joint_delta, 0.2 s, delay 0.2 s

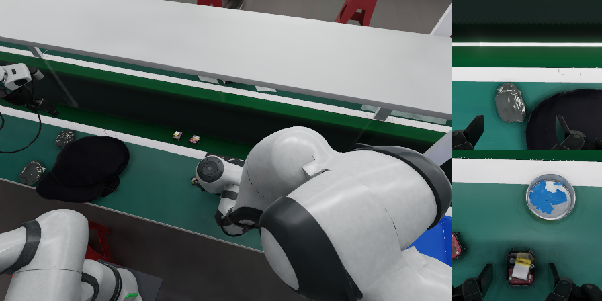R joints 47 26 -5 -131 -46 167 84, 416 85 18, 32 2 -95, 5 -100 -1, 72. L joints -69 -52 105 -106 48 127 21, 473 787 192, 29 0 -96, 0 -100 0, 89. Camera 13 -42 869, 56 15 -81, 26 -97 0

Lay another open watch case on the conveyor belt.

R500500501502502494498460 L500500500500500500500501
